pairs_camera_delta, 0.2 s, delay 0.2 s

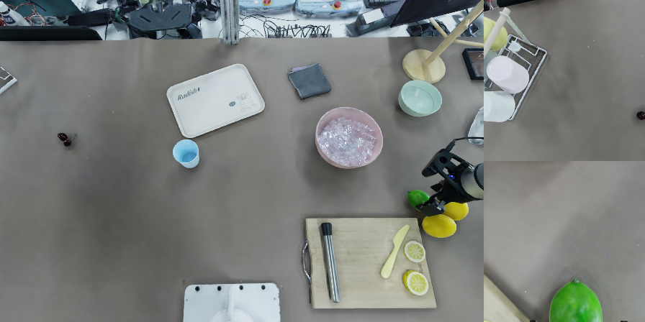R 539 109 775, 0 33 94, 70 -67 24, 77. L -784 -190 606, -3 18 98, 98 19 0, 88. Camera 823, 0 -34 -94

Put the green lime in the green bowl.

R: position x=-2 y=+4 z=+13 rotation rx=+0.1 ry=-0.1 rz=+0.0 grip=-1
